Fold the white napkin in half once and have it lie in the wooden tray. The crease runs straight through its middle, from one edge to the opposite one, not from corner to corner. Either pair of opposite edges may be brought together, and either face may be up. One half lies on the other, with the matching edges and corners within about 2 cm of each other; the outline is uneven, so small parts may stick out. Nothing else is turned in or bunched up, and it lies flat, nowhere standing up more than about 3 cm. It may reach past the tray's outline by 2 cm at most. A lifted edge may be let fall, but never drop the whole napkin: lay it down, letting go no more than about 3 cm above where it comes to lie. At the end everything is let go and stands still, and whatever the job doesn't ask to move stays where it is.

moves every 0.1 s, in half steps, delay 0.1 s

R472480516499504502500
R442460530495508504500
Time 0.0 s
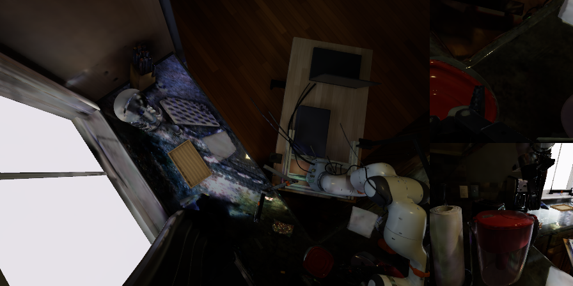C583 R678811130516595528599484499088e678725229

R407436548494514506500
R385416565491516506500
R392414570491514506500
R405422566491512506500
R420432561494508506500
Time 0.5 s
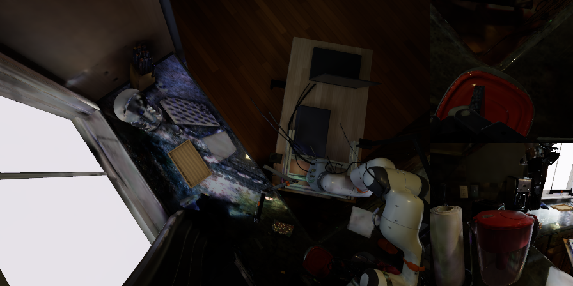C583 R664803135515596524599486491088e678726236

R444452545497504505500
R444458545497504505500
R439460549497506505500
R429456558497508505500
R443462552498506503500
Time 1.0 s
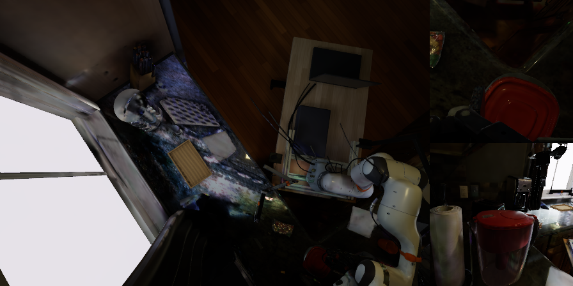C583 R650794144514597518598489484088e679727245

R443464559497504505500
R441466565497506505500
R434468572497506505500
R448474562496504502500
R451480568495504504500
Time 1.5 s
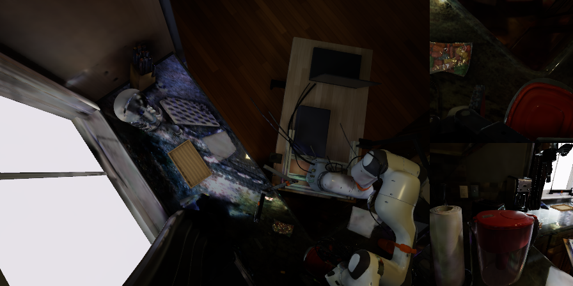C583 R639788153512598515597491478088e681729251

R451486576497506505500
R445490586497508505500
R458494573497504505500
R458494575495504504500
R456496579495504504500
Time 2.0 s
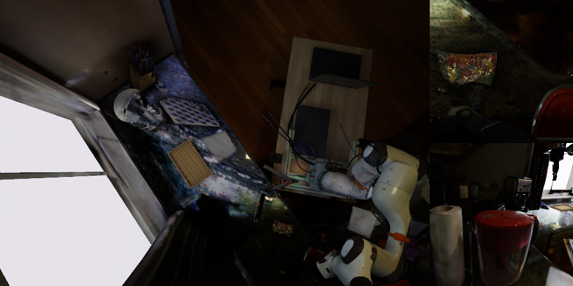C583 R629786164510599512596493472088e683731258

R451498587495506504500
R461498575496504502500
R460498576495506504500
R457498577497506505500
R450498585497506505500
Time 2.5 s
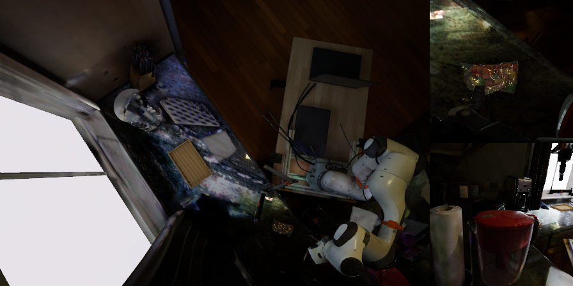C583 R621786175509599509594494468088e686734264

R462498570495504504500
R461498572495504504500
R458498575495504504500
R450498582496506507500
R461498568495504504500
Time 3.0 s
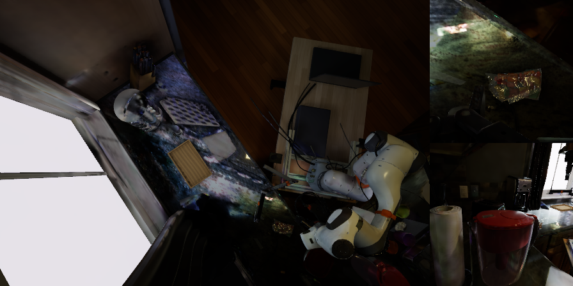C583 R611785189507600506592496462088e689737269

R460498569495504504500
R456498572494504506500
R446498580496506507500
R456498564494504506500
R452496562494504506500
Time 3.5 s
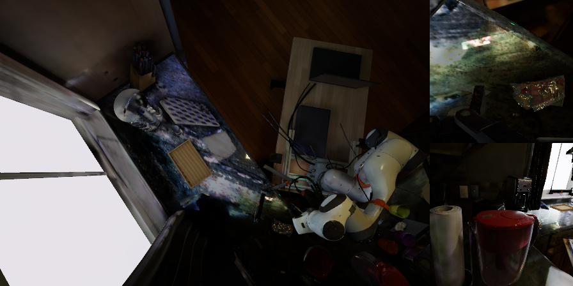C583 R604785200505600504590497457088e692739272

R446494565493506507500
R436492573494508510500
R446490558495504509500
R446490561493504507500
R441488565493506507500
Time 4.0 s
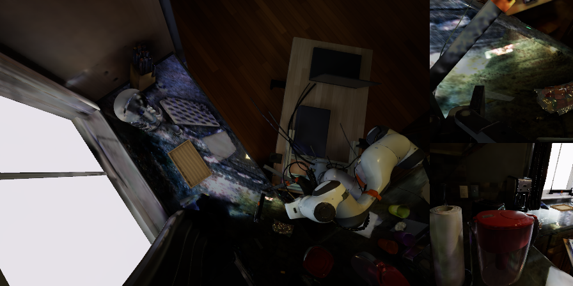C583 R596786214503600501587497451088e694741274

R433490574492508509500
R443490562495504509500
R442492563495504509500
R440494567495506509500
R432496576495508509500
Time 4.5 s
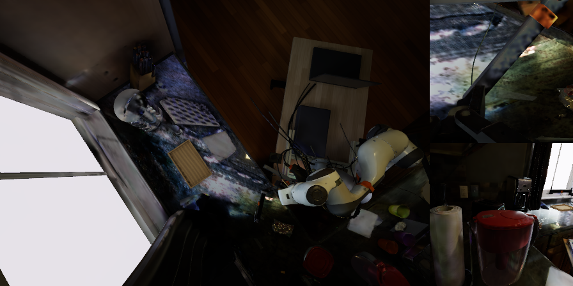C583 R587785225501600497585498447088e694742275

R442496563496506507500
R441498565498506508500
R437500569498506508500
R431502578498506508500
R441500565499504506500
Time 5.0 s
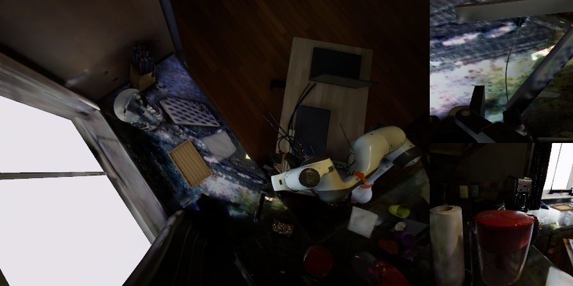C583 R579786237497600493581498442088e693743276

R439502568499506506500
R436504571499506509500
R430508579499508509500
R441506565500506507500
R441510565499506506500
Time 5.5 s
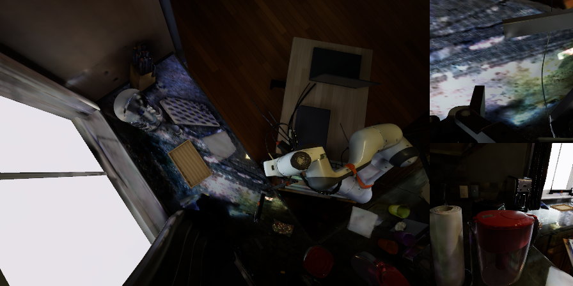C583 R570789249494599490578499437088e691743277

R438512567499506506500
R430516576498506508500
R441512562500504507500
R440516564500504507500
R439522566500506507500
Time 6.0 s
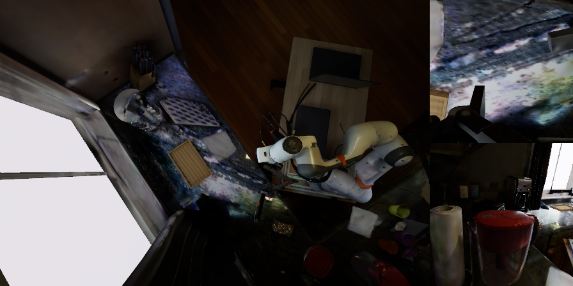C583 R562793261491599487574498433088e688743277

R433528574500506507500
R445522560501504506500
R445528560501504506500
R443534562500504507500
R439542568500506507500
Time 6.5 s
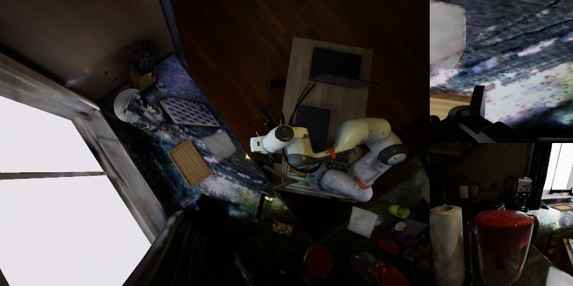C583 R555799271488598485570498429088e683744279

R448534557501504506500
R449538556501502506500
R448542557503502507500
R446548561503504507500
R453540553501502506500
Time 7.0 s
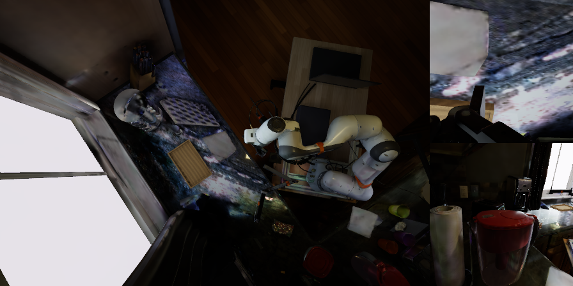C583 R548807279485598483568498426088e679745281

R456536548501502506500
R460528541500502507500
R461524537500500507500
R466520533500500507500
R466516528500500507500
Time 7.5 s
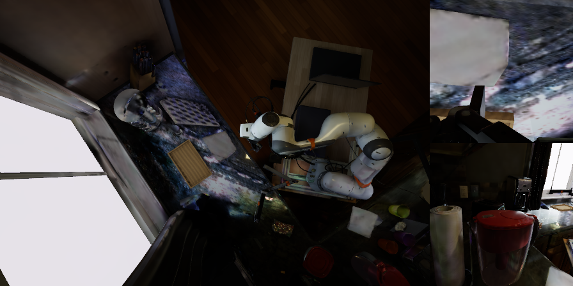C583 R543816287484597484565498424088e674747284

R469514523500498507500
R470512522499498506500
R471512520499498506500
R471510520499498506500
R471512520499498506500
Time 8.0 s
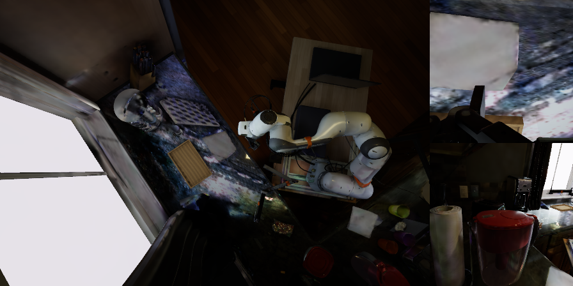C583 R541819290483597484563498423088e672748285

R473508517500496507500
R476504513501496506500
R478500510501496506500
R480498509500496504500
R480498509500496504500
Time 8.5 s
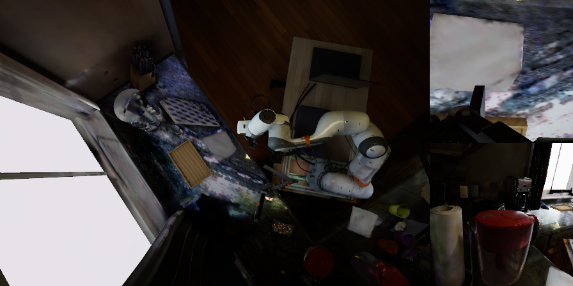C583 R540821291482597484563498423088e671749285

R482498510500496504500
R483500508
R488500504
R492500502
hold
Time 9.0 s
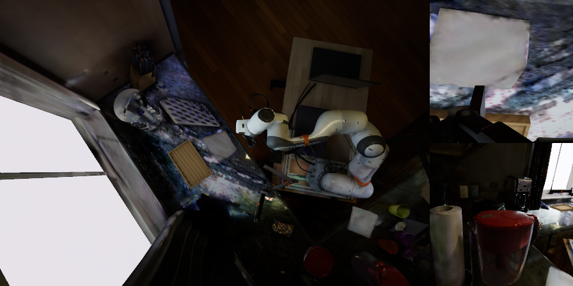C583 R538821292481597483564499423088e670750286

hold
hold
hold
hold
R495526490503502499487
R488552478503502499487
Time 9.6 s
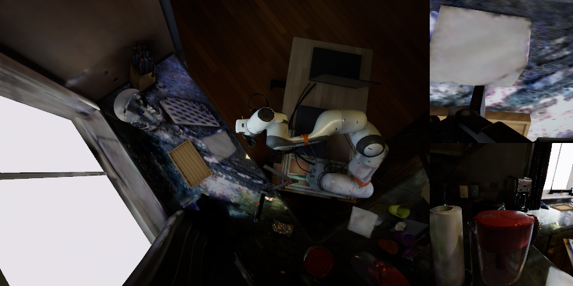C583 R537821293481597483565499424087e669751287

R483568471504502498489
R483584463502502497484
R480588460502504497485
R480590460502504497487
R485572467499506497500
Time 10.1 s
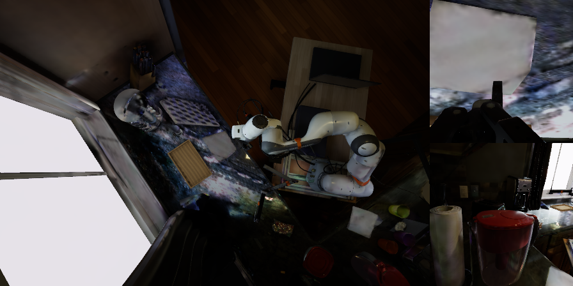C583 R533833288482597485567501425061e665753287

R485572467499506497484
R484574469499508497484
R480584467501508498487
R484570472501506498500
R484572469501506498486
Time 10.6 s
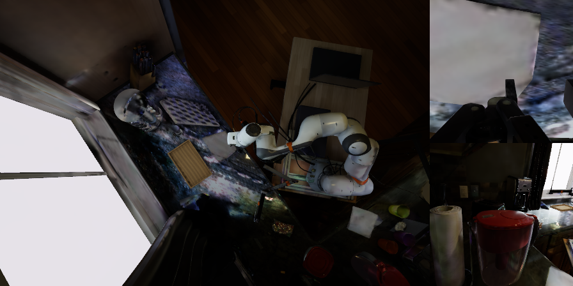C583 R529847282483598486567501426044e658756289

R484572472499506497486
R485572474499508497488
R487566476499508497500
R489558484500508500500
R491546492500508500500
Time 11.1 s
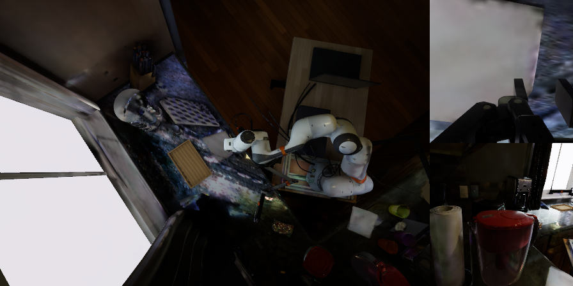C583 R527859277485598487567500426030e651760289

R495538497500508500500
R496530500499508502500
R496524502499508502500
R497520501497508501500
R497520501498508499500
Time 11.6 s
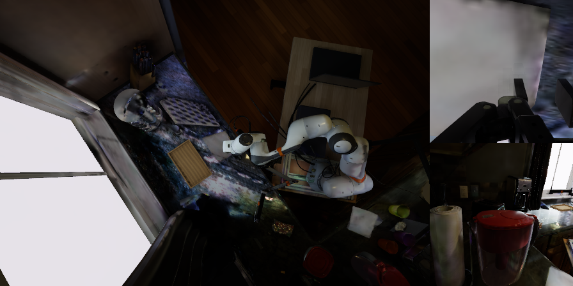C583 R525867276485598487568501426030e648763290

R496518500500508500500
R494518501500508500500
R494512501499508502500
R495506504499508502500
R497502505499508502500
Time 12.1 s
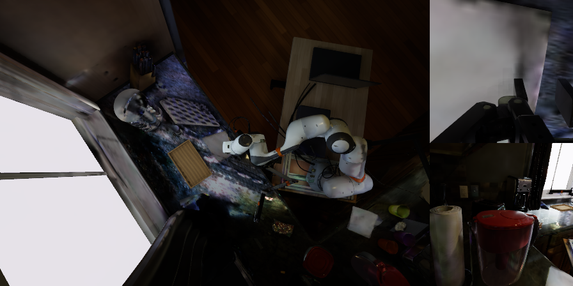C583 R525871275485598487568500426030e647765290

R497500505500510500500
R497500505500510500500
R498500503500508500500
hold
hold
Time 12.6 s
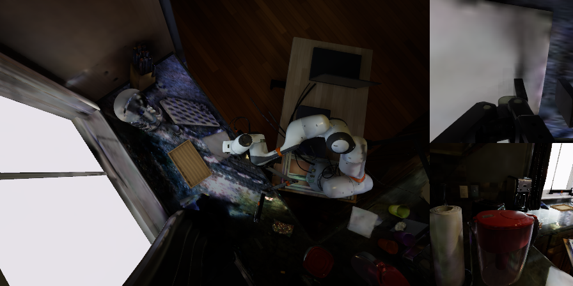C583 R525871275484598487565501424030e647765291

hold
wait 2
R500502500500498500500
R502506501
R502508501498496499500
R500510500
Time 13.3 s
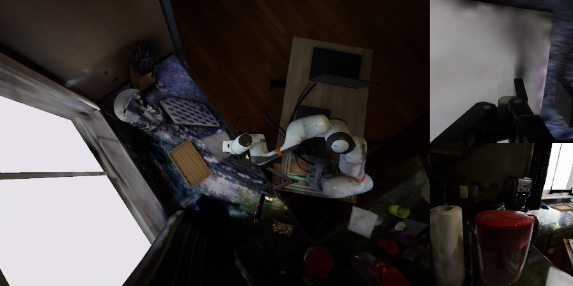C583 R525871276484598488564501423030e647765291

R500512500
R500512500
R498512499
R498512499
R500514500
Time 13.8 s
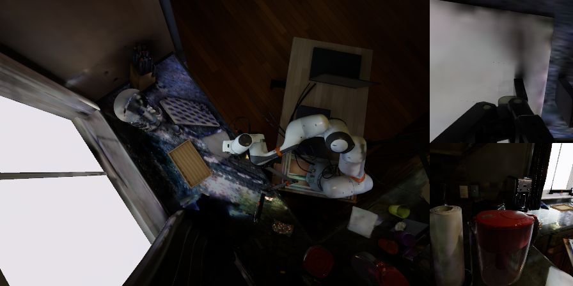C583 R525873276485598487564500423030e647766291

R500500500500500500500
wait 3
R500502500500500500470
R500502500500500500470
R500502500500500500472
R503504499501500498483
R504504500501500498491
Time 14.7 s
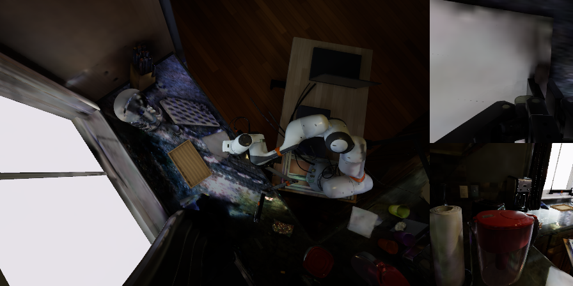C583 R524872276484598487564501423008e646766291

R503504499501500498491
R503504499501500498491
R503504499
R502484501498502499491
R501464503
R492426509493516500491
R484392514486530501491
R479366522480540502491
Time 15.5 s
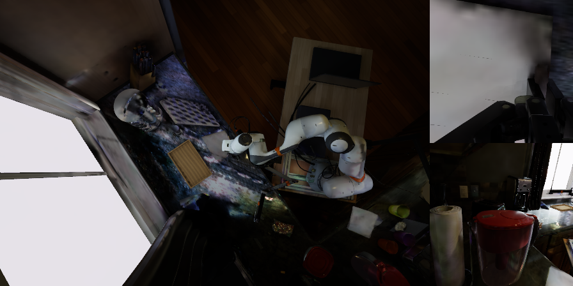C583 R523870276482597486561500421008e647766291

R481358531478546501491
R480364532477548500491
R478374531476548497491
R488412519483532497491
R499444506489518495491
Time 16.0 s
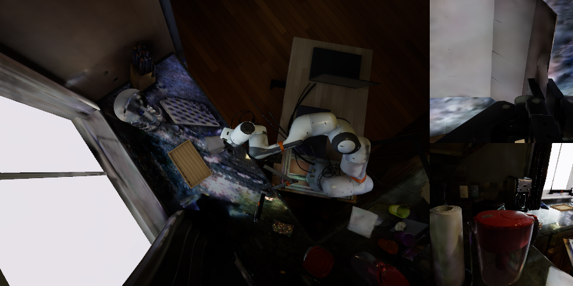C583 R516848283473594480535490407008e650762290

R510468495493506496491
R515478491496502495491
R515480491496500495491
R515480491496500495491
R513480494
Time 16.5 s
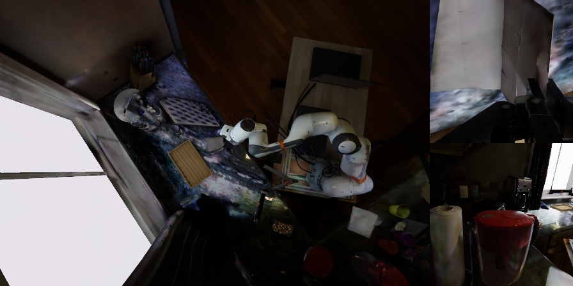C583 R515845283473594479530487405008e650761290

R510484499
R508490502
R503496502
hold
hold
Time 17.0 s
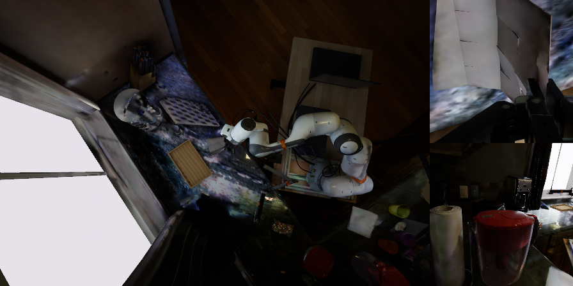C583 R516842283474594478529486405008e651760289

hold
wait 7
R484500492496514502491
R467496485492530502491
R451492480488546504491
R441490478487554506491
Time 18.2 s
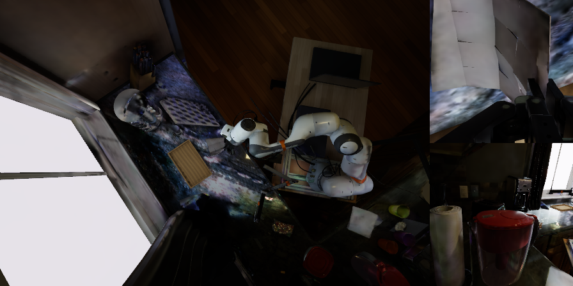C583 R515842281473593477523483404008e651760289

R437490480487558506491
R438488483487560506491
R438486486488562504491
R438484486488562504491
R437484487488562504491
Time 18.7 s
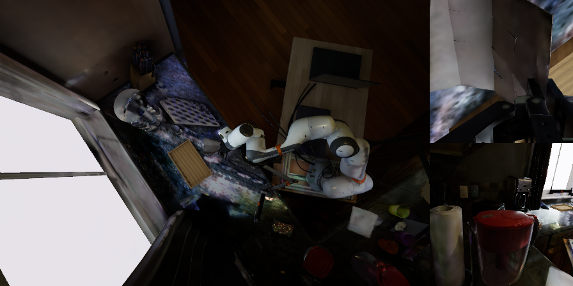C583 R505841276464590478492473404008e646759285

R437484487488560504491
R433484487488560509491
R428486484485558512491
R424488482486558515491
R421490480486558515491
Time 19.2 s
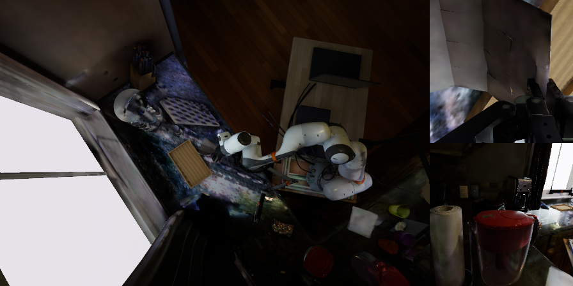C583 R496840271456588483464465414008e640757280

R419492479486558515491
R419492476485558517491
R420492474487556518491
R420492474487552518491
R416494469488536519491
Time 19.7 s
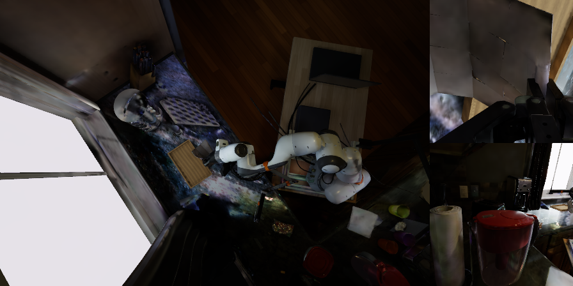C583 R481840264444582492439452437008e630757270

R410496463490522520491
R420500470491512518491
R415508467490506520491
R408516462487504520491
R408520462487504520491
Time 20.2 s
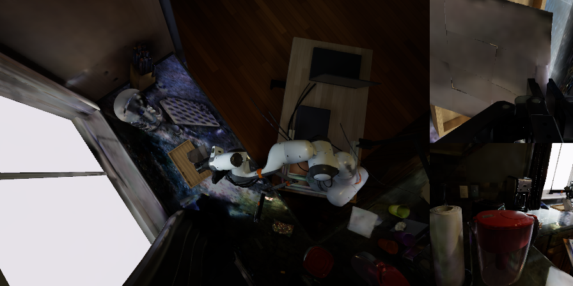C583 R471838257437578495436445446008e622759263

R402524457486504522491
R398522452486502522491
R411520462487502520491
R422520471488504519491
R433520480490504520491
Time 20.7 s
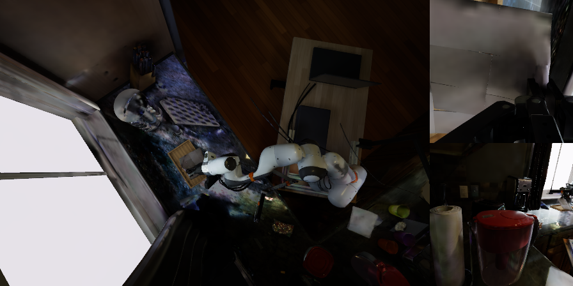C583 R457840247430570489442435450008e613770260

R461524499492504516491
R486528515494502513491
R519536535496504507491
R543540548495506504491
R544534539496504502491
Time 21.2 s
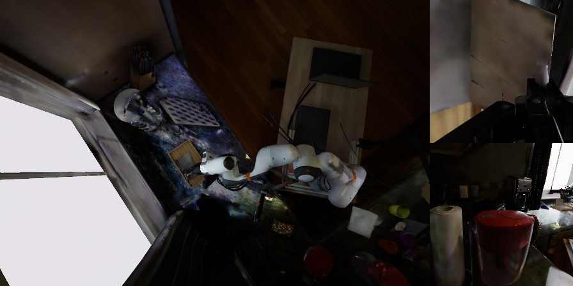C583 R454844248426566488446431453008e611776261

R557540537496508500491
R566542534495510497491
R561534523498510496491
R560542520497510493491
R555546517498508492491
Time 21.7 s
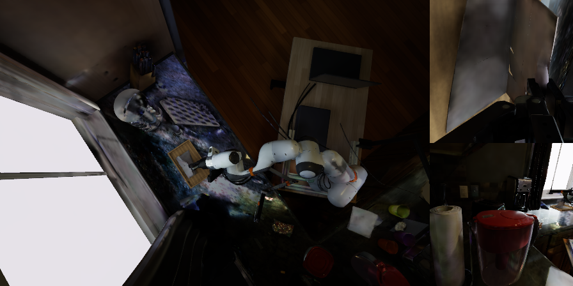C583 R462852257427568490442431456008e614774265

R552548515498508492491
R540536511498506496491
R534532509498506496491
R527528505498504496491
R524526503
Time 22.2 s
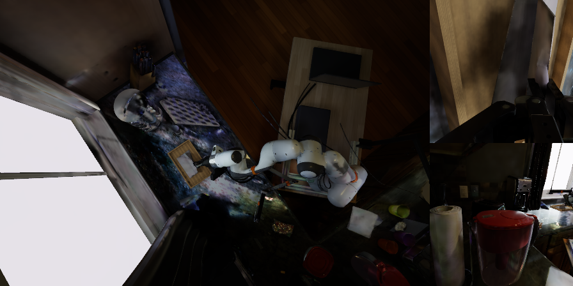C583 R468859260430571492437434458008e615772265

R522524502498504499491
R521524501
R519522500498504499491
R517520499
R515518498498504499491e502504508
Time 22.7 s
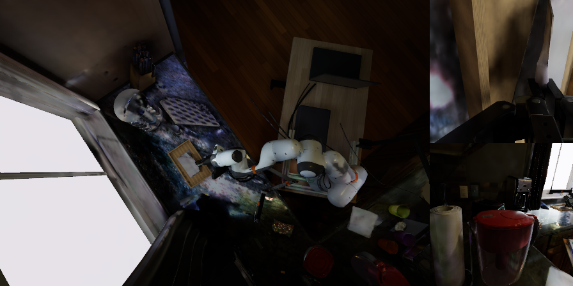C583 R470863262432573493435436459008e615772266

R512516496e504504509
R510512495
R509512496
R508512495
R508512495
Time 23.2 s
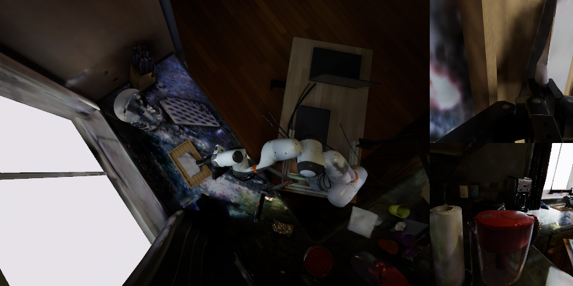C583 R471864262432573494435436459008e616772266

R508512495
R507510497
R504508498
hold
R497500498
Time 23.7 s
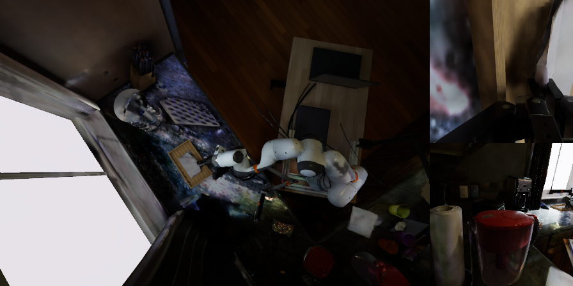C583 R473866262433574494434437460008e616772267

R495498497
R495498497
R497500498
hold
hold
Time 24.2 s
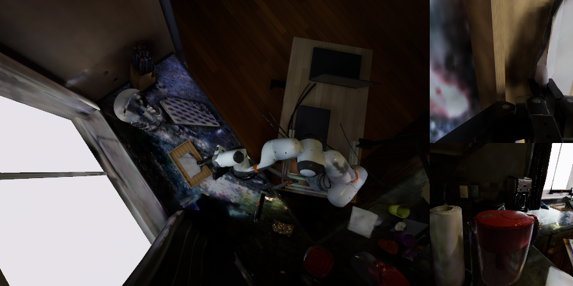C583 R472866261432573493434436460008e616772267

hold
hold
hold
R497498501500500500514
R497498501500500500512
R497498501500500500513
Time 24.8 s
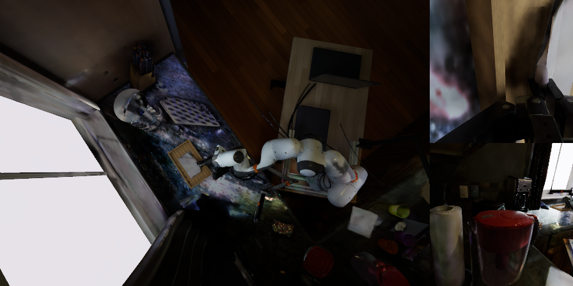C583 R472866261432573493435436460013e616772267

R497496501
R497494501
R497490501
R512468500
R526446500
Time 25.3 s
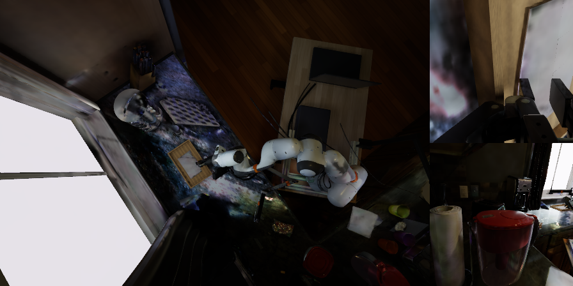C583 R472865261432573493435435461021e616772267

R539410494504496490522
R553384486507494481522
R565366474513490468536
R570358466515486460526
R572360455517484457533e565404470
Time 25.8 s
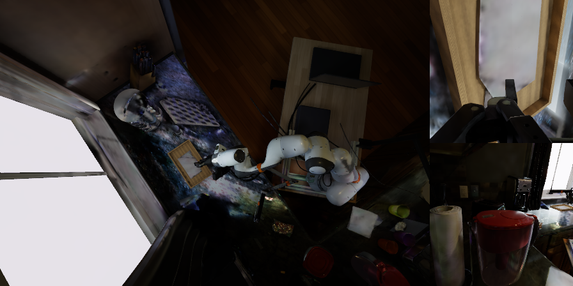C583 R473850261433574492434436460044e622765269

R573366451516484456523
R565384455515484460526
R556400462513486463516
R542440474507488474511
R532476482504490482506
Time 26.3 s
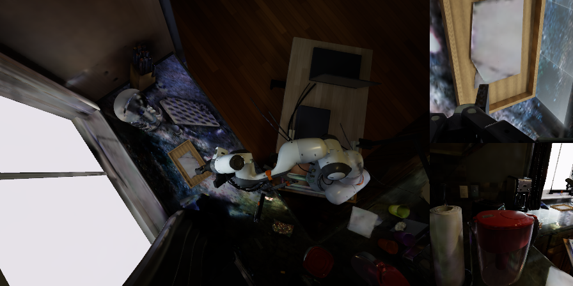C583 R481821254452587496425456451085e630752264

R524502487501492487500
R523514486500492488500
R521514485500492488500
R518512485499492490500
R516508486498494492500
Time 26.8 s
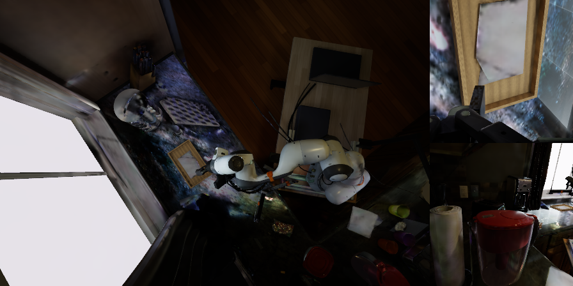C583 R483818254455589497424460449088e631750262

R509502489499496494500
R506500494
R501496498
R502494501
R501494503
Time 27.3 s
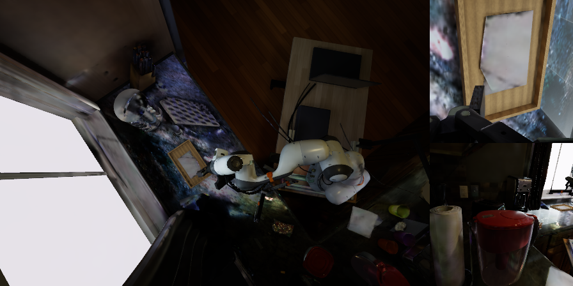C583 R484820252458591495424462447088e631750262

R501496503
hold
hold
hold
hold
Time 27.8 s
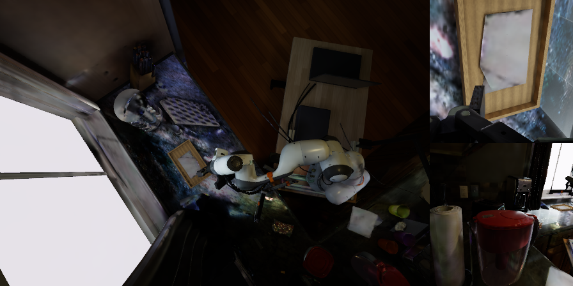C583 R484819252458591495424462447088e631750262

hold
hold
hold
hold
hold
